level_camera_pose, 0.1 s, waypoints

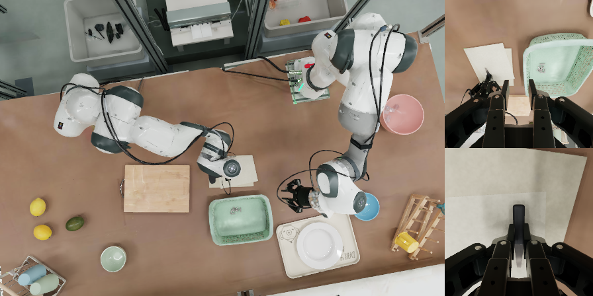R 11 1361 4, -6 100 1, -15 -2 99, 12. L 264 1152 -113, -46 89 -2, 3 -1 -100, 29. Camera 1380, 0 100 8, 100 0 0
R503840251494600501485498599012 L566788222454589498503499400029

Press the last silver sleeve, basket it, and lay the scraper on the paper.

R503841251496600499484500599038 L566788222453588498504500400030
